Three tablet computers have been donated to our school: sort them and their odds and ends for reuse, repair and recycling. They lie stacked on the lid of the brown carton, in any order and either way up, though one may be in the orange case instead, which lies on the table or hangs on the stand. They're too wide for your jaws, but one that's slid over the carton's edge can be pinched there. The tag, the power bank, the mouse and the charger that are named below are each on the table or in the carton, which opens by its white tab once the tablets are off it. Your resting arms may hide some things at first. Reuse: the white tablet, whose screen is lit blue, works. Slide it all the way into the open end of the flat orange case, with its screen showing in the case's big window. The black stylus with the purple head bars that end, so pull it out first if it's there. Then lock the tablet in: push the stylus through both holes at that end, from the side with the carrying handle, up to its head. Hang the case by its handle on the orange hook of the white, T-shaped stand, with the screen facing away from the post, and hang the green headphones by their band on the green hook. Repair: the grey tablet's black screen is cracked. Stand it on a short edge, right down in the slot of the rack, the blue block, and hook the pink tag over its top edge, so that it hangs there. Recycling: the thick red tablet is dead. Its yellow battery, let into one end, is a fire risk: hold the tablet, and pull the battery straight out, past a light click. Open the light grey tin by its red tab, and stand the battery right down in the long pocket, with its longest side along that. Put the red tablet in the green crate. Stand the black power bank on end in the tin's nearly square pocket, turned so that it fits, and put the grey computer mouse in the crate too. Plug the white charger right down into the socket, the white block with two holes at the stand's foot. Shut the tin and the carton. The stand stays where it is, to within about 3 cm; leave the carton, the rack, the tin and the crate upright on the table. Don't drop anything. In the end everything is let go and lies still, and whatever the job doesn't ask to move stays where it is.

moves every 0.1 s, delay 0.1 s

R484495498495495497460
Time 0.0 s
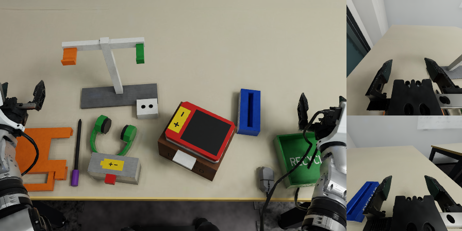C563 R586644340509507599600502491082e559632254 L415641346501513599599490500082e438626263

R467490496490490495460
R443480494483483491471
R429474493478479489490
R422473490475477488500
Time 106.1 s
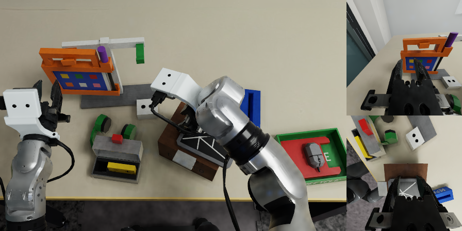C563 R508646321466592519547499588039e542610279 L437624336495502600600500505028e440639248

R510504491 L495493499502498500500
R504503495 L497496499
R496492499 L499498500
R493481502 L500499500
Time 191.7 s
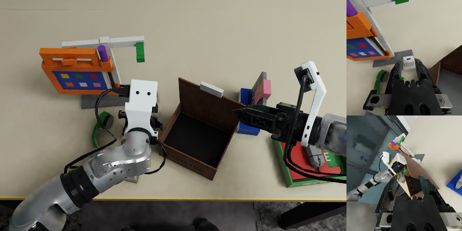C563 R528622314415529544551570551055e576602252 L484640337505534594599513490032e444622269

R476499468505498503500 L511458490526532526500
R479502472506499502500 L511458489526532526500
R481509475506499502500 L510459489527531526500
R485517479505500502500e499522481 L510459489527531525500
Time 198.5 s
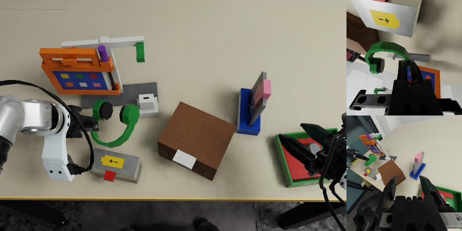C563 R560622310454538580589516543055e580605229 L461643321544583535411544507006e431597267

R534484515510510487500 L537449486493494449495
R524488511507507491500 L537446487494494449495
R513492506504504495500 L536444488494493449495
R507495503502502497500 L536442488495493448495
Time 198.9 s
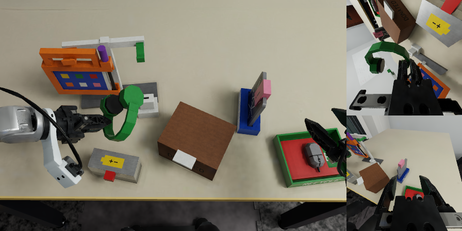C563 R568618314465535587593502536055e580604230 L472631315578552534446584494006e427599262

R504497502 L535440488495493448495
R503497501 L533439488495493448495
R503497501 L531439488494492449495e492516485
R502497501 L528440488493492449495e495518488
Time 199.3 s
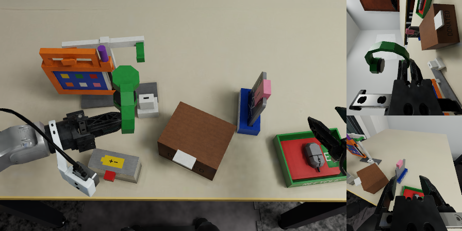C563 R569618314466535587593501536055e580604230 L483616311591506540501599483006e424604257

R502497501 L525444492492490450495
R501497501 L523450496490488452495
R501498501 L517470505483485457495
L512484512477482461495
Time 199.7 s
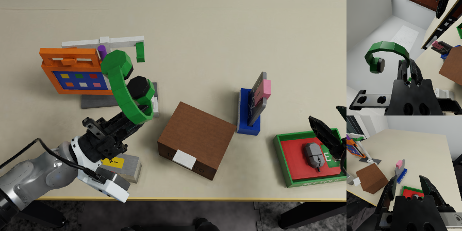C563 R569618315467535588593501535055e580603230 L493602309576464554555580476006e425612256

L506501521471481467495
L502514526467480472495
L500523530464481475495
L500526530463481476495
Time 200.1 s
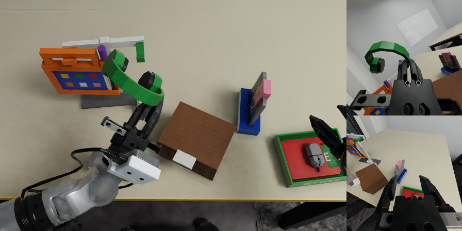C563 R569618315467535588594500535055e580603230 L496605318546466582585544470006e433621261

L499527530463481476495
L498527530464481477495e540521512
L497527531464481477495e542517511
L497527530464481476495
